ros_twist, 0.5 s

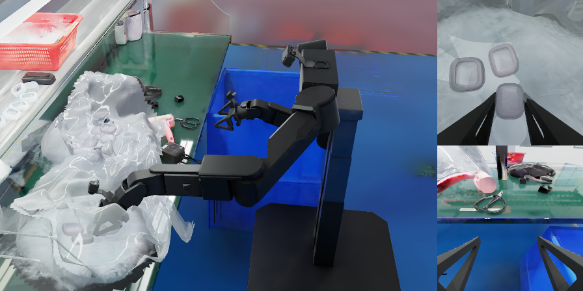R 368 -227 4, 92 0 -39, 1 -100 1, 99. L 589 594 125, 64 43 -64, 40 -89 -20, 46. Camera 103 1563 1107, 12 -82 -56, -99 -15 0

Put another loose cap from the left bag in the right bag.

right_twist: {linear: {x: 0.000, y: 0.000, z: 0.000}, angular: {x: 0.00, y: 0.00, z: 0.00}}
right_gripper: {position: 0.100}
left_twist: {linear: {x: -0.007, y: -0.028, z: 0.116}, angular: {x: -0.01, y: 0.01, z: -0.01}}
left_gripper: {position: 0.043}
